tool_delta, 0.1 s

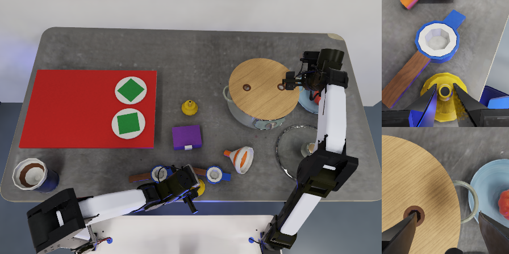R 400 807 510, 0 85 52, 100 0 0, 66. L 47 944 176, 58 76 29, 45 0 -89, 15. Camera 993, 3 92 38, 100 -3 0

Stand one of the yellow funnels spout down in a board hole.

R495485494503504506522 L515501477500500498485
